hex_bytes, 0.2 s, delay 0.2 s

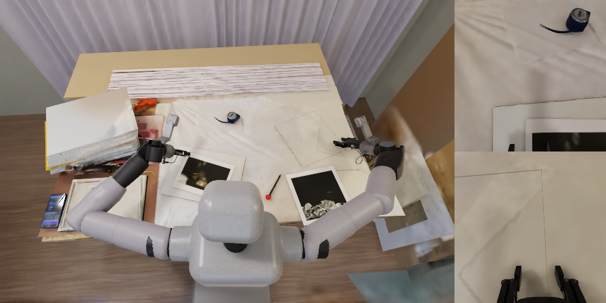R 573 1065 702, -37 68 63, 91 12 40, 47. L -216 1005 599, 24 86 45, 95 -12 -29, 47. Camera 1083, 0 86 52, 100 1 0

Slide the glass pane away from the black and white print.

7E27647F67C781782A558800800800800800800555
